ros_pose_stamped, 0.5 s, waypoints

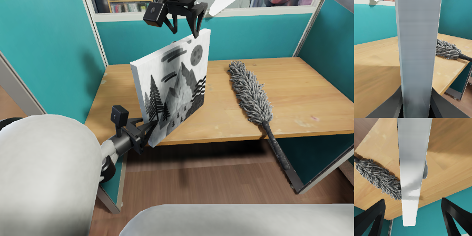R 568 40 354, 17 -20 -96, 61 79 -6, 69. L 429 140 140, 72 -69 -1, -69 -72 5, 22. Base. Camera 65 61 534, 69 0 -72, 0 -100 0
right_pose: {position: {x: 0.5685, y: 0.0397, z: 0.3538}, orientation: {x: 0.313, y: 0.940, z: -0.069, w: 0.114}}
right_gripper: {position: 0.0688}
left_pose: {position: {x: 0.4294, y: 0.1401, z: 0.1398}, orientation: {x: 0.666, y: -0.249, z: 0.647, w: 0.276}}
left_gripper: {position: 0.0219}
base: {forward: 0.0000, left: 0.0000, turn_left: 0.000}

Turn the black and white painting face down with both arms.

right_pose: {position: {x: 0.5739, y: 0.0333, z: 0.3559}, orientation: {x: 0.329, y: 0.934, z: -0.073, w: 0.117}}
right_gripper: {position: 0.0701}
left_pose: {position: {x: 0.4292, y: 0.1401, z: 0.1400}, orientation: {x: 0.665, y: -0.248, z: 0.648, w: 0.276}}
left_gripper: {position: 0.0000}
